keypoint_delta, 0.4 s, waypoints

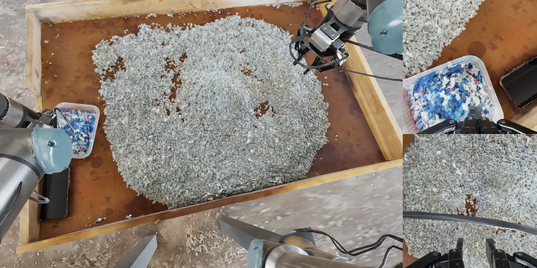R 335 482 372, 0 100 0, -65 0 76, 34. L -381 626 178, 1 100 1, -42 1 -91, 1. Camera 730, 8 95 31, 100 -9 0

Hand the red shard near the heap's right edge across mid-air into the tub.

R504499500501499504506500497 L493534495500500502496500494
